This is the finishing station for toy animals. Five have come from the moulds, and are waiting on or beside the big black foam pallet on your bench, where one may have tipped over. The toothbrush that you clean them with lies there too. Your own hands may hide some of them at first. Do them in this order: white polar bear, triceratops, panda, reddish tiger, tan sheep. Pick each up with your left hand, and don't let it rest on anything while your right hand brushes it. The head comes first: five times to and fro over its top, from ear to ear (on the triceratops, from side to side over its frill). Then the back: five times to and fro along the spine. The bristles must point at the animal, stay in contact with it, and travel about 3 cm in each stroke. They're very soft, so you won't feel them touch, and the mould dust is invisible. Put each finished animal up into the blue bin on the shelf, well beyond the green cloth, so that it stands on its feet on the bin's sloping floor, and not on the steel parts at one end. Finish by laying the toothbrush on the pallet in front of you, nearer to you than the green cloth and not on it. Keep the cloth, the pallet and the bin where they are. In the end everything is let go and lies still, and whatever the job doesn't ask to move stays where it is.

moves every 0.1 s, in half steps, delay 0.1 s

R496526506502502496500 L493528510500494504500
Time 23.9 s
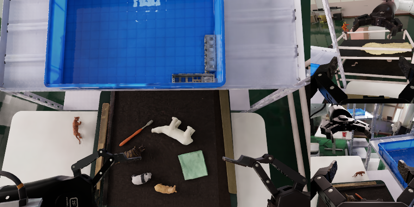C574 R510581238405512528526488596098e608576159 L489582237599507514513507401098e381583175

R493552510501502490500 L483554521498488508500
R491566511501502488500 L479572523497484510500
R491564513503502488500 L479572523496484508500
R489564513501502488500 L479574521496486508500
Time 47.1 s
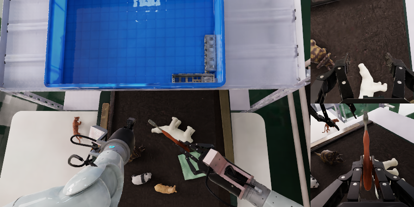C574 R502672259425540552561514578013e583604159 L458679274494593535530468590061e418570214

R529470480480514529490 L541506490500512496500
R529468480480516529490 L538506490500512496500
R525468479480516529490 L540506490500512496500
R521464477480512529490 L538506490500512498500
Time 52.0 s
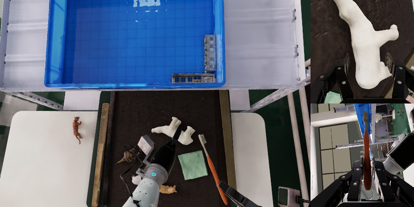C574 R526632232423498563490599491013e597597133 L500704271525579556546439564061e426601196

L504502502502500500460
L504500500502500500460
L502500498500500498460
L502500498500500498460
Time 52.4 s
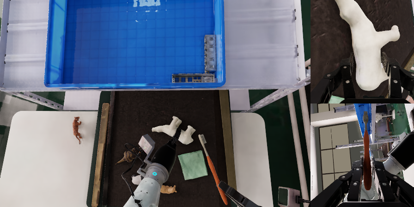C574 R526632232423498563490599491013e597597133 L500704272525578557546438564047e427601196

L500500498500500500460
L500500500500500500460
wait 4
L498478502
L498458502502502502490
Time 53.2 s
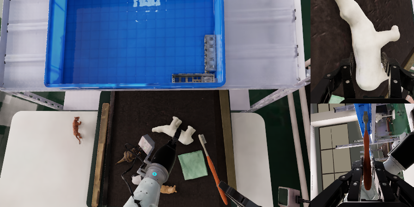C574 R526632232423498563490599491013e597597133 L501704271526578557546438564047e427601196

L483454525515510511490
L470464540525518519490
L462478538525520523490
L464488530523518523490
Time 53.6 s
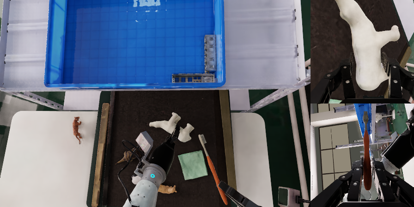C574 R526632232423498563490599491013e597597133 L498697275525574563557437552047e424600197

L465490528521518523490
L465492524521520525490
L465490524520520527490
L467490520518518529490
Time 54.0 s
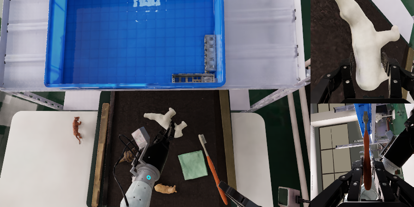C574 R526632232423498563490599491013e597597133 L491695280522568570574441533047e422600196

L469484524518518529490e496500498
L471480526516518529490e494500498
L471484520514516529490
L469484520514516529490
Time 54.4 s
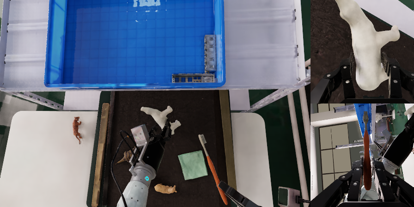C574 R526632232423498563490599491013e597597133 L486693283518564574589457516047e421599196

L475480521512518531490
L475478525512518531490
L475476527512516531490
L477476525510516534490
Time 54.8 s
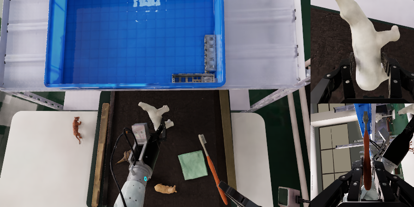C574 R526632232423498563490599491013e597597133 L480692286514563577598478501047e422597199

L477476523508516534490
L481474523508516532490e507490512
L479474523508516532490e506494508
L475480517506514532490
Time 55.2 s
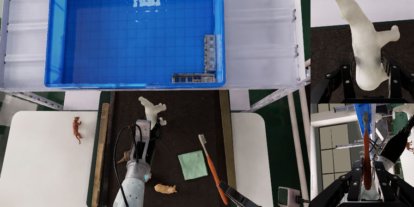C574 R526632232423498563490599491013e597597133 L475689289508562578599503487047e424594202

L473484514504514534490
L475478517506514534490
L477478517504516534490
L475482513504516534490
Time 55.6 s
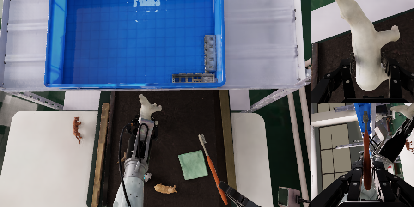C574 R526632232423498563490599491013e597597133 L468688290501563578593528477047e426592204

L475480513504514532490e506498504
L474486507502514532490e506502500
L470494502500514532490
L470496498498514534490
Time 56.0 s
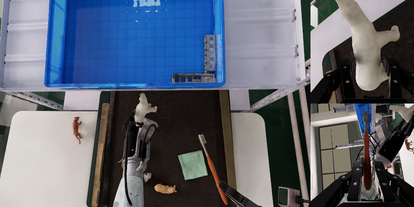C574 R526632232423498563490599491013e597597133 L463686290495562578580550466047e428590206

L474492501500516534490
L476492501500516532490e506508496
L474500495498516532490e502514492
L469506488498514532490
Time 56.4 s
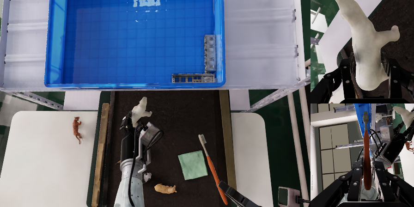C574 R526632232423498563490599491013e597597133 L458687289489562578560566455047e430590206

L467510484498514532490
L479508487497514526490
L483506491497510520490
L486502493499508516490e493516486
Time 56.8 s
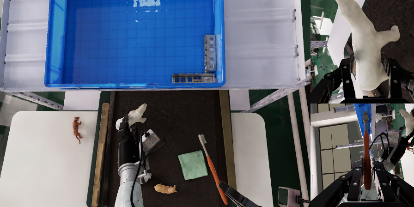C574 R526632232423498563490599491013e597597133 L452690285484562577540575448047e431591205

L490498497501508512490e489520483
L483506491501504510490
L479506491499504512490
L486500497499506512490
